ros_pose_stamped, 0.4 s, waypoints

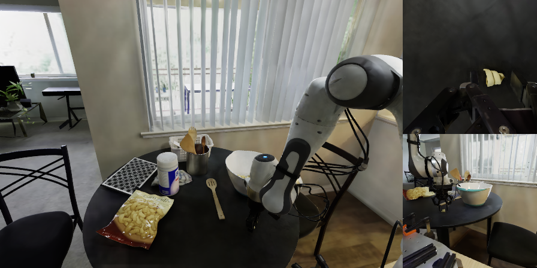R 418 126 25, -1 -1 -100, -62 78 0, 44. Camera -89 521 736, 87 -26 -42, -28 -96 2
pose: {position: {x: 0.4179, y: 0.1262, z: 0.0250}, orientation: {x: 0.330, y: -0.944, z: 0.002, w: 0.004}}
gripper: {position: 0.0441}

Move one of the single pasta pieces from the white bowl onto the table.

pose: {position: {x: 0.4198, y: 0.1287, z: 0.0165}, orientation: {x: 0.321, y: -0.947, z: 0.004, w: -0.001}}
gripper: {position: 0.0439}
